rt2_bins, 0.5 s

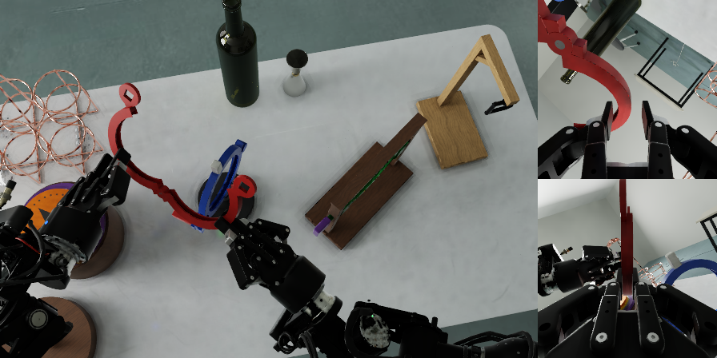R 380 72 242, 73 66 18, 63 -54 -56, 13. L 499 228 245, 85 -40 -33, 12 77 -63, 36. Camera 202 34 1011, 29 -4 -96, -14 -99 0

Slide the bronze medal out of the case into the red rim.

0 128 128 128 128 128 128 255 99 156 130 155 139 126 149
